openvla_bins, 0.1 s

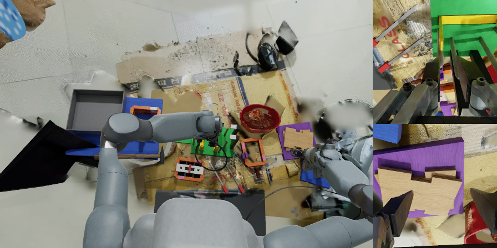R 562 135 1449, -2 -3 100, -100 4 -2, 69. L 146 92 1387, 24 33 91, 9 -94 32, 19. Camera 1518, 1 -33 -95

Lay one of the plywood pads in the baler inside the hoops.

128 128 128 128 128 128 175 128 128 128 128 128 128 49
